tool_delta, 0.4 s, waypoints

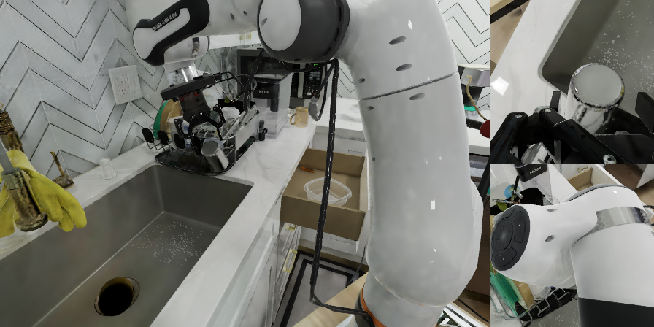R -108 300 701, 33 90 -28, -94 30 -14, 78. Camera 426, 0 46 89, 100 0 0

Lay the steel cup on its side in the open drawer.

R499500531500498500501
